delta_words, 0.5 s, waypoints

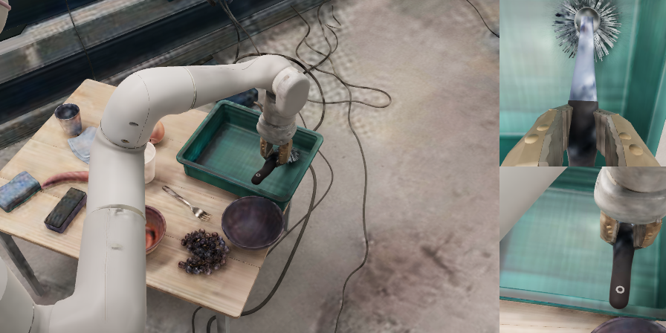R 71 1054 928, -2 100 -5, 90 -1 -43, 39. Camera 1133, 0 76 65, 100 -1 0

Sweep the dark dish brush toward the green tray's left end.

R left 16 down 1 away 4 tipleft 1 close 39
